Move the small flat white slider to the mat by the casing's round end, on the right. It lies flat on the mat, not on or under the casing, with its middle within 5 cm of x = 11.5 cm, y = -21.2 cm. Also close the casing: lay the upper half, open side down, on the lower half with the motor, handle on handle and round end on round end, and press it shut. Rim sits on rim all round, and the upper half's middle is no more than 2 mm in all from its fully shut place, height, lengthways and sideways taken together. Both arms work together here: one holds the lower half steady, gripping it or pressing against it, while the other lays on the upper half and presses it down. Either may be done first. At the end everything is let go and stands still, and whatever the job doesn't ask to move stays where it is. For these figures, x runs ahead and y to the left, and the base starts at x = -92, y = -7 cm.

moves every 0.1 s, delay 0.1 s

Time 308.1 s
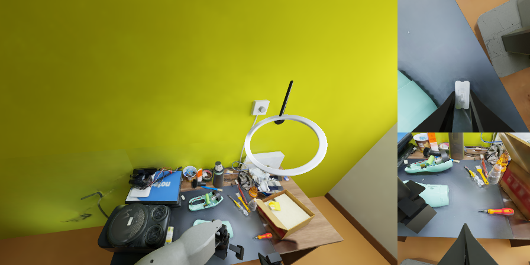C534 R564686290486550585599499516000e578629139 L529717300516599494458501409018e429646247 E500533

L499500497499500501492
L499500497499500500495
L499500497499500500495
L499500497499500500506
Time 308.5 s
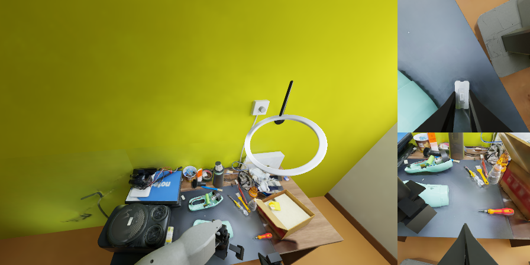C534 R564686290486550585599499516000e578629139 L529717300516599494458501409018e429646247 E500533

L499500497
L499500497
L499500497
L499500497
L500500497
L501499497
L500499497
L500499498
L500499497
L500500497
L500500497
L500499497
L500485499
L501470500
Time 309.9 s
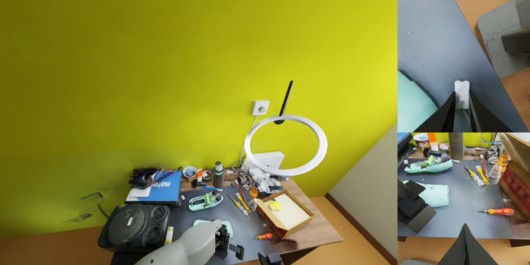C534 R564686290486550585599499516000e578629139 L529716299516599493458500409018e429646248 E500533

L504455512501498500500
L506449525502496500500
L509450537503495500500
L511454541503496500500
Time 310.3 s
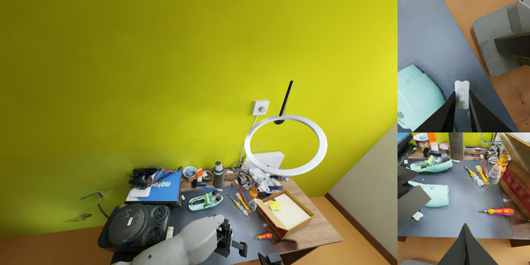C534 R564686290486550585599499516000e578629139 L531699304515599491462498408018e430643254 E500533

L515469540502497499500
L516480541502496499500e523494522
L512489534501496500500
L512493531
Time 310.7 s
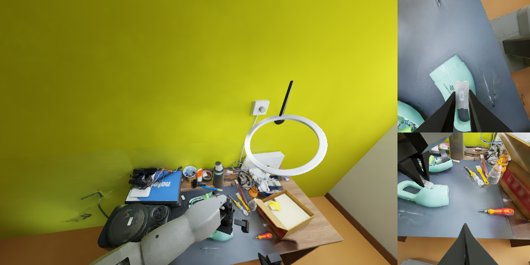C534 R564686290486550585599499516000e578629139 L536692317517598494467500406018e436641262 E500533

L513495534501498501500
L514494538501496500500
L515492540501496499500
L514492541501497500500
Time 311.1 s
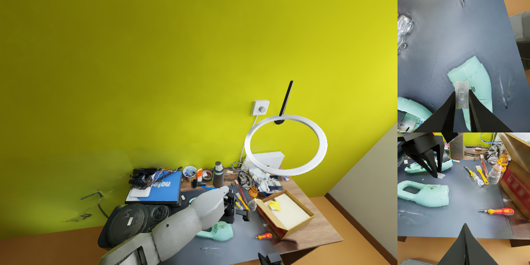C534 R564686290486550585599499516000e578629139 L540693328516598492470498405018e445640267 E500533

L514494539502497500500
L515493539502497500500
L515493539501497500500
L514493537501497500500
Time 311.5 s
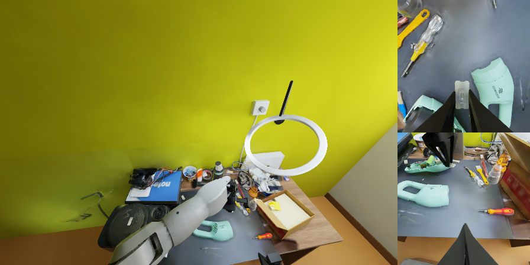C534 R564686290486550585599499516000e578629139 L544694342515599493474497404018e454637274 E500533

L511491526
L509492520502498499500
L507494520
L505496520
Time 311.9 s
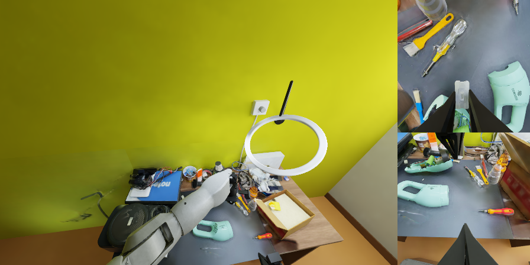C534 R564686290486550585599499516000e578629139 L548693350517598495476499403018e461634278 E500533

L506495517501499500500
L506492516
L506492514501499500500
L504493512
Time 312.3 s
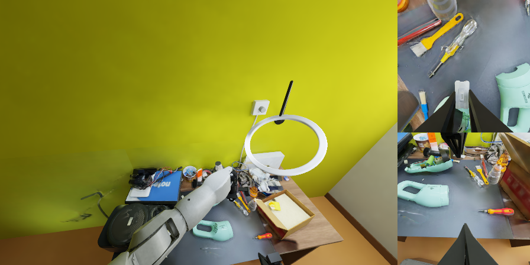C534 R564686290486550585599499516000e578629139 L549694354516599494477498403018e465632280 E500533

L503494512
L504493512501499500500
L503494512
L503493509
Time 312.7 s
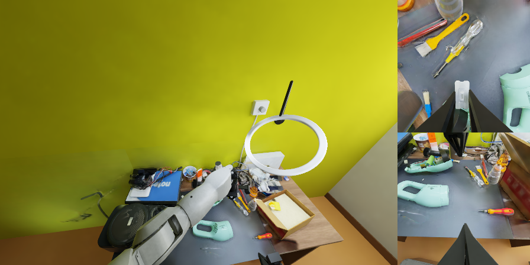C534 R564686290486550585599499516000e578629139 L550694357516599494478498402018e467631281 E500533

L502493506
L500494505
L500494505
L500495504
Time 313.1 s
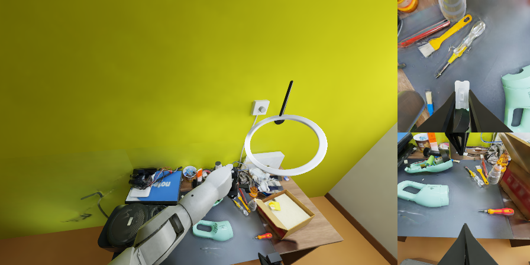C534 R564686290486550585599499516000e578629139 L551693358516599494478498402018e468630282 E500533

L500496503
L500496503
L500496503
L500496502
L501497501
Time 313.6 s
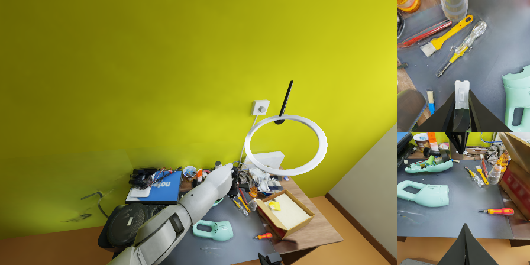C534 R564686290486550585599499516000e578629139 L551693358516599495478499402018e468630282 E500533

hold
hold
L498514502
L495528504
L495528500
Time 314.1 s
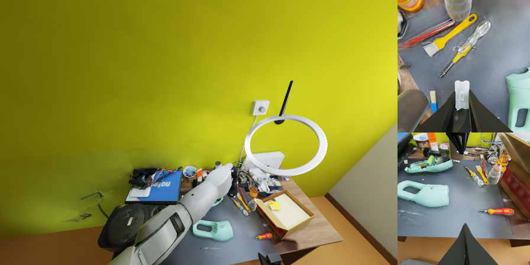C534 R564686290486550585599499516000e578629139 L550696361516599497478501402018e470630282 E500533

L497528497
L501529496
L502526495
L502521494
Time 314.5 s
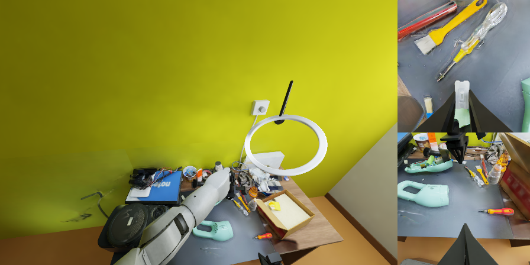C534 R564686290486550585599499516000e578629139 L549707361516599497478500402018e473630281 E500533

L501517496
L501515497
L501512497
L501510496e501498501
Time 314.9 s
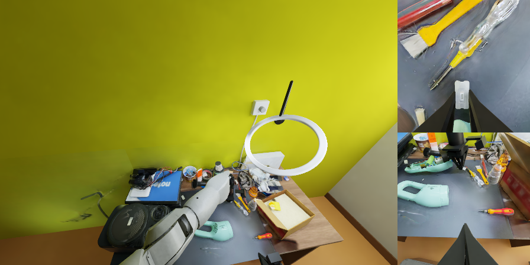C534 R564686290486550585599499516000e578629139 L549712361516599496478500402018e476630280 E500533

L501508496e499498502
L498508498
L497506501
L499505501
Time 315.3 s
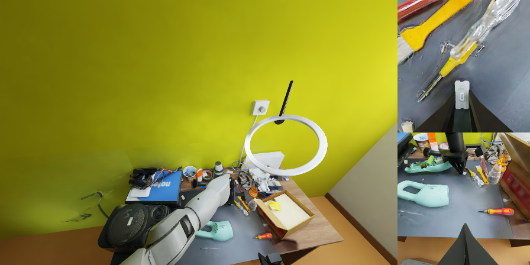C534 R564686290486550585599499516000e578629139 L549717360516599495479498402018e477630280 E500533

L501504499
L501503499
hold
hold
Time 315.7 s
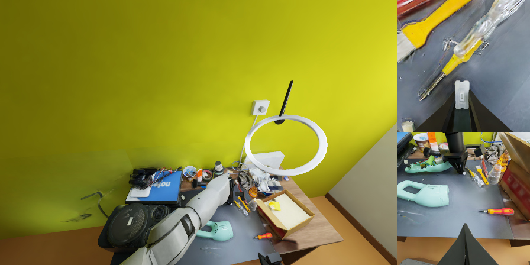C534 R564686290486550585599499516000e578629139 L549717360516599495479499402018e478630281 E500533

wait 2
L500500500501500500514
L500500501501500500511
L500499499500500500507
L500499498
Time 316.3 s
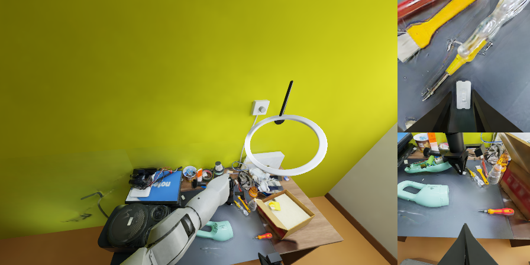C534 R564686290486550585599499516000e578629139 L550717361517599497479501402029e477630281 E500533

L500499498
L500499498
L500477498
L500455497
L499442500
L493443503
